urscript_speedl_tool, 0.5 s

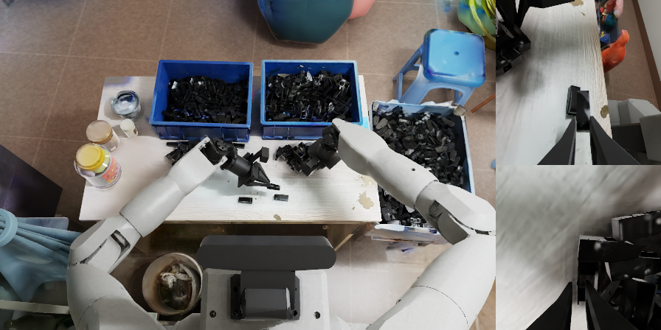R 221 1251 512, -13 98 -12, -67 0 74, 12. L 39 1174 424, 76 58 -28, -4 -38 -92, 13. Camera 1268, -2 92 38, 100 2 0

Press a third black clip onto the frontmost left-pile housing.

speedl(in_tool([-0.002, 0.001, -0.025, 0.00, 0.00, 0.01]), a=5) # right
rq_move(255) # right
speedl(in_tool([0.000, 0.000, 0.000, 0.00, 0.00, 0.00]), a=5) # left
rq_move(255) # left
